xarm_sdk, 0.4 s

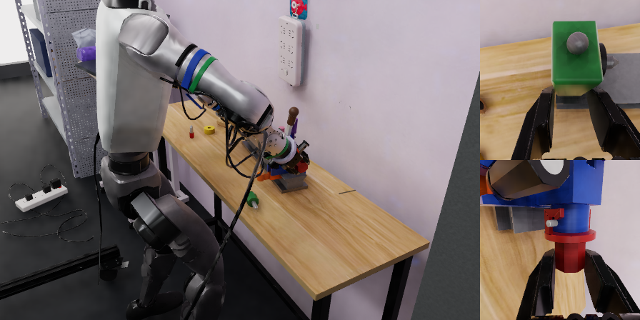R 334 -87 81, 66 27 -70, 72 2 69, 26. L 304 210 61, 71 1 -70, 2 -100 0, 30. Camera -87 -875 585, 28 83 -48, 95 -32 0
right.set_servo_cartesian([334.2, -87.1, 81.2, 135.4, -10.4, 101.7])
right.set_gripper_position(275)
left.set_servo_cartesian([304.1, 209.5, 61.3, 180.0, -45.6, 1.1])
left.set_gripper_position(320)

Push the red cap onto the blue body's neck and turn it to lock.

right.set_servo_cartesian([334.2, -89.2, 81.2, 135.4, -10.5, 101.8])
right.set_gripper_position(0)
left.set_servo_cartesian([304.1, 209.3, 61.3, 180.0, -45.6, 1.1])
left.set_gripper_position(0)
